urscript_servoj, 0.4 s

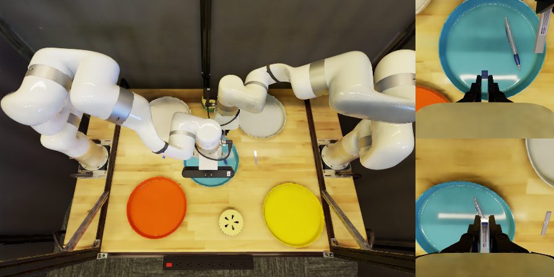R joints -12 14 -65 8 51 74, 80 -34 131, -10 1 -100, 0 -100 -1, 10. L joints -3 13 -62 3 49 84, -31 35 122, 3 1 -100, 0 -100 -1, 9. Camera -306 39 1015, 37 -1 -93, 0 -100 0
servoj([-0.2024, 0.2459, -1.1264, 0.1338, 0.8839, 1.2987]) # right
rq_move(227) # right
servoj([-0.0531, 0.2351, -1.0899, 0.0473, 0.8504, 1.4725]) # left
rq_move(229) # left

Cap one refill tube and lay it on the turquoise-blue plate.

servoj([-0.1663, 0.2954, -1.1946, 0.1310, 0.9028, 1.3355]) # right
rq_move(243) # right
servoj([-0.0331, 0.3683, -1.3079, 0.0432, 0.9303, 1.4975]) # left
rq_move(246) # left
